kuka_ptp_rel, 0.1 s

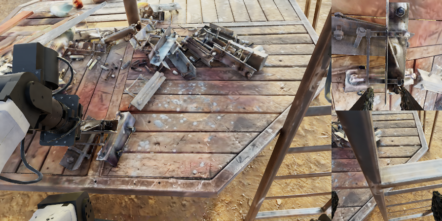R joints -18 51 64 -49 -16 -10, 272 -270 306, 83 2 -56, 1 -100 -2, 94. L joints 11 47 42 -57 -4 -84, 199 281 140, 44 15 -88, 89 7 46, 29. Camera -94 5 561, 64 13 -76, 12 -99 -7

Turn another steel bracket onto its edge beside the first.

L: PTP_REL {A1 0.07, A2 -0.14, A3 -0.06, A4 -0.05, A5 0.02, A6 0.14}
